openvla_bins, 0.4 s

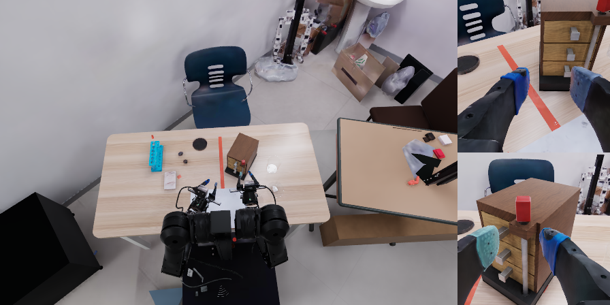R 78 95 1252, -13 -89 45, 99 -12 5, 33. L -76 138 1242, 43 -74 51, 90 39 -20, 31. Camera 1346, -1 -46 -89

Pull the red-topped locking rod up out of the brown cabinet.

124 99 145 129 128 128 88 128 128 128 128 128 128 82
